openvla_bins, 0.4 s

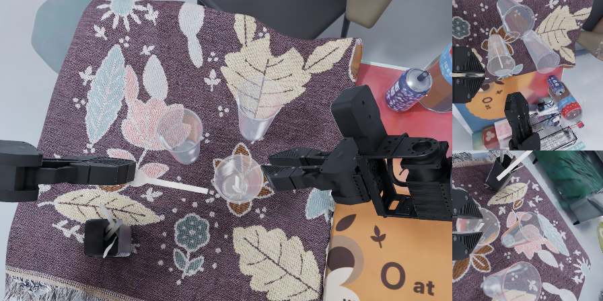R 77 28 689, -65 1 76, 60 -60 53, 18. L -140 27 593, 76 4 65, 63 21 -74, 4. Camera 923, 0 -25 -97

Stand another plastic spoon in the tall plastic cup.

139 127 125 127 102 143 54 160 107 130 129 156 138 0
